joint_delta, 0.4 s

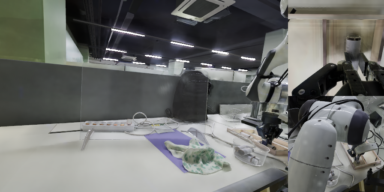R joints -59 46 1 -101 1 145 -43, 347 -550 29, 0 2 -100, 28 96 2, 21. Camera 51 318 308, 91 -39 -11, -39 -92 6

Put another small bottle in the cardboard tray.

R494498504504488500504479
